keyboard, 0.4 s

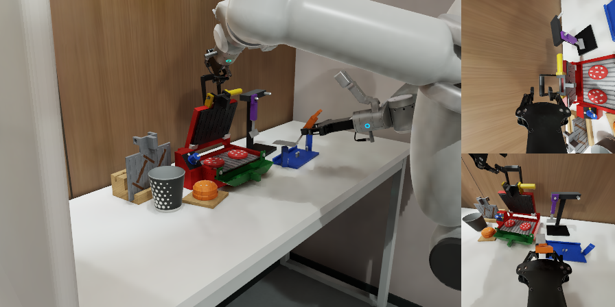R 213 338 1189, -85 29 43, 45 0 89, 16. L -45 174 1181, -23 43 87, 37 87 -33, 38. Camera 467, 0 32 95, 100 0 0

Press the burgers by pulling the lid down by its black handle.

R> x16 L> a4 f9 w16
